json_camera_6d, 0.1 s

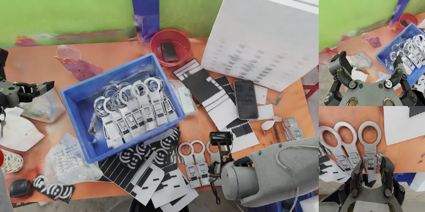R 208 208 800, 0 8 100, 100 -3 0, 49. L -343 -80 611, 20 -56 80, 96 27 -5, 121. Camera 851, 0 -30 -95
{"right": {"position": [0.208, 0.208, 0.800], "rotation": [-0.029, -0.996, 0.079, 1.000, -0.029, 0.004], "gripper": 0.049}, "left": {"position": [-0.343, -0.080, 0.611], "rotation": [0.183, -0.784, -0.593, 0.963, 0.266, -0.054], "gripper": 0.121}}

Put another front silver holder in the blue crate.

{"right": {"position": [0.208, 0.209, 0.804], "rotation": [-0.031, -0.996, 0.078, 1.000, -0.030, 0.007], "gripper": 0.049}, "left": {"position": [-0.343, -0.080, 0.611], "rotation": [0.183, -0.784, -0.593, 0.963, 0.266, -0.054], "gripper": 0.121}}
